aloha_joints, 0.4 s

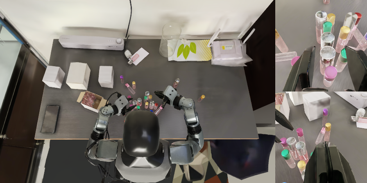R joints -30 -31 -7 -35 20 58 55, 287 -58 178, 46 82 -35, 87 -49 -1, 0. L joints -13 31 2 -42 -12 54 -51, 251 60 111, 47 -77 -43, -85 -52 1, 37. Camera -31 16 1053, 35 2 -94, 4 -100 -1
[-0.227, 0.535, 0.027, -0.732, -0.203, 0.948, -0.883, 0.45, -0.523, -0.534, -0.125, -0.618, 0.345, 1.015, 0.964, 0.00]

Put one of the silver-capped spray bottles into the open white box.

[-0.247, 0.491, -0.078, -0.619, -0.140, 0.850, -0.826, 0.44, -0.523, -0.534, -0.125, -0.618, 0.345, 1.015, 0.964, 0.00]
